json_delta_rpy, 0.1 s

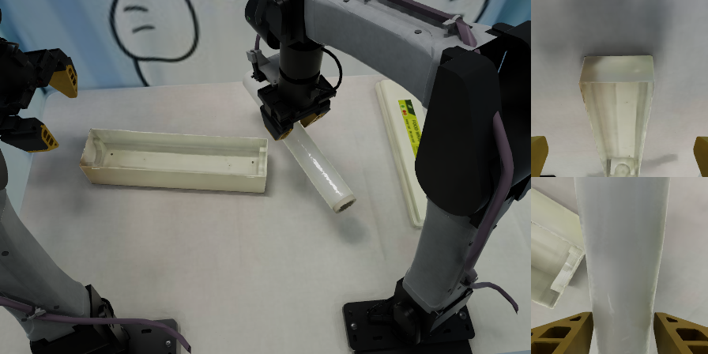R 314 -75 114, -3 -4 -100, 43 -90 2, 38. L 337 298 139, -6 -26 -96, 99 -15 -2, 93. Camera -38 27 637, 44 -8 -89, -9 -99 4

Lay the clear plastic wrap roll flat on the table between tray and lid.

{"right": {"position": {"x": 0.8, "y": -13.2, "z": -5.9}, "rotation": {"roll": 0.0, "pitch": -0.1, "yaw": -3.0}, "grip": 0.30}}
